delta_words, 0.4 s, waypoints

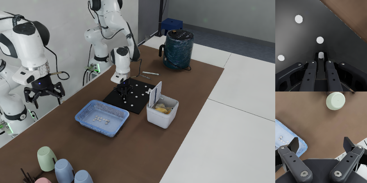R -374 622 689, 0 100 0, -95 0 -30, 88. L -80 916 1108, 0 100 1, -98 0 -21, 13. Camera 943, 1 62 79, 100 -1 0

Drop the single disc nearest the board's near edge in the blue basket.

R right 0 L left 50 up 80 near 86 tipaway 0 close 13
